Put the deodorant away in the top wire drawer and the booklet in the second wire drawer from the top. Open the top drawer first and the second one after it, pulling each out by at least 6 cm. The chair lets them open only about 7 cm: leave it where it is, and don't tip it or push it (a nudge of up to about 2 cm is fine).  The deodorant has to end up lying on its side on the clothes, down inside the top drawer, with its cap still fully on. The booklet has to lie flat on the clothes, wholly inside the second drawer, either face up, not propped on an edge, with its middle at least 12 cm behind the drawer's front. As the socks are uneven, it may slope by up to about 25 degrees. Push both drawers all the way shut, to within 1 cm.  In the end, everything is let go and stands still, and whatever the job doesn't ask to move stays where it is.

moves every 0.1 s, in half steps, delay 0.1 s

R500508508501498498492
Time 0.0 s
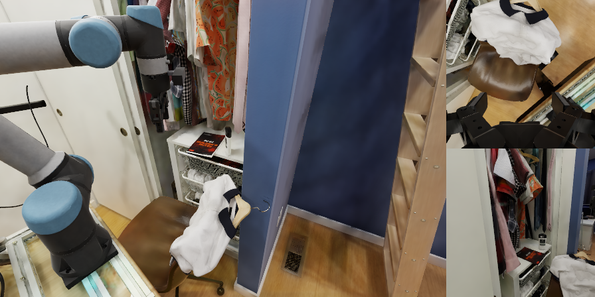C534 R455582400499600499507499400085

R497516518504494495492
R495524524504492493493
R493526525506492493500
R493526523504494495500
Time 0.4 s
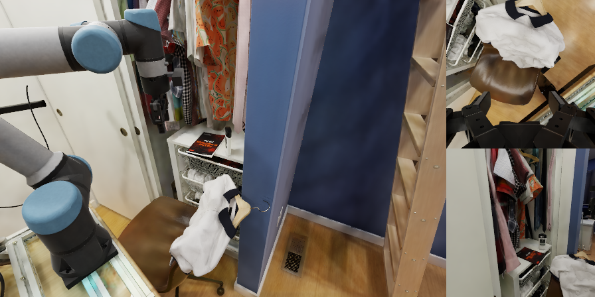C534 R455585403502600501510501401077

R493526525504494495500
R493526523504494495500
R491526522504494495500
R492526521504494495492
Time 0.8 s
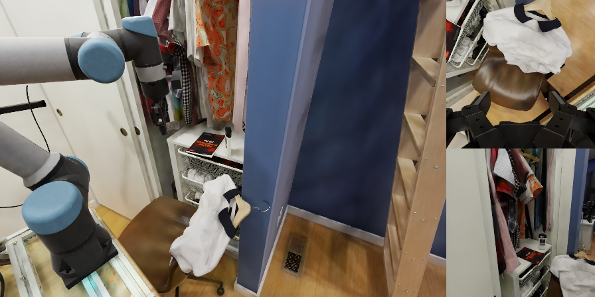C534 R454588407506600504514503401077

R491526522504492495492
R493528523504492495493
R493530523504492495500
R491530522504494495500
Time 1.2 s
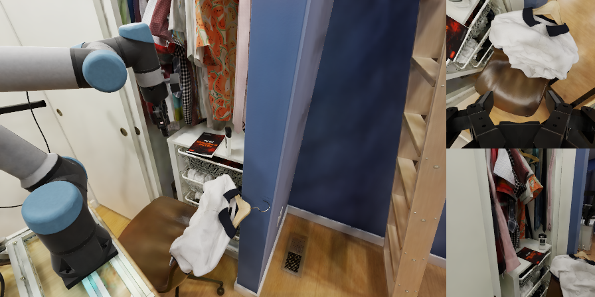C534 R454592411510599507519505402070

R491530522504494495500
R491528524504492495500
R491528522504492495500
R492528521504492495492
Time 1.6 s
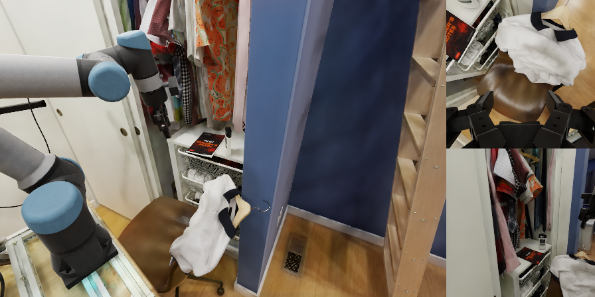C534 R453596416514598510523507403070

R492528521503494497492
R493528523503494497493
R491530524504494495500
R491530524504492495500
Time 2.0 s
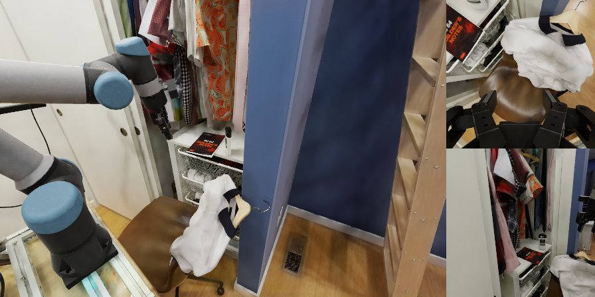C534 R452600420517598514527509404062

R491530522504492495500
R491528522504492495500
R492528521504494495500
R492528521504494495492
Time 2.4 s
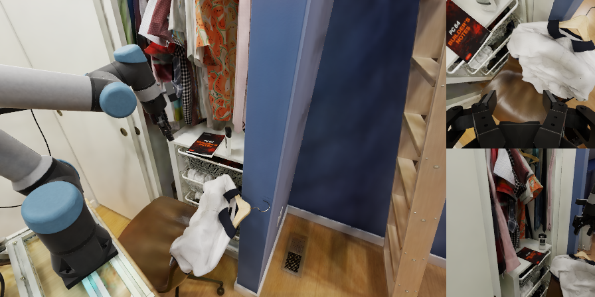C534 R452604425521596518532510406062

R492528521504494495492
R491530522504492495493
R491530522504492495500
R492530521504492495500
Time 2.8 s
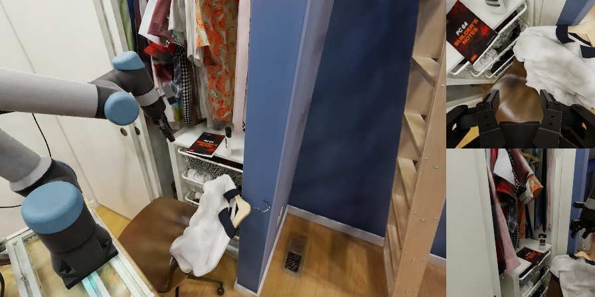C534 R451608429524595521536512408054

R490530520504494495500
R489530522504494495500
R492528521503494497500
R492528521501492496492
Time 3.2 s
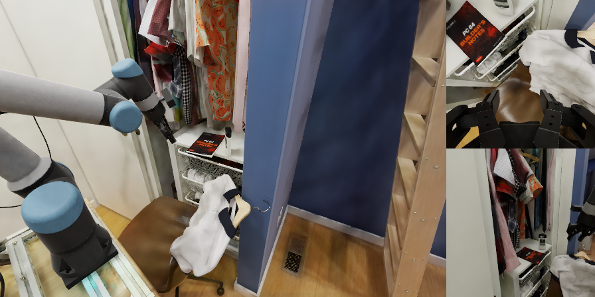C534 R450612433527593525541513409054

R493528519502492494492
R490530520504492495492
R490528520504494495500
R491528522504494495500
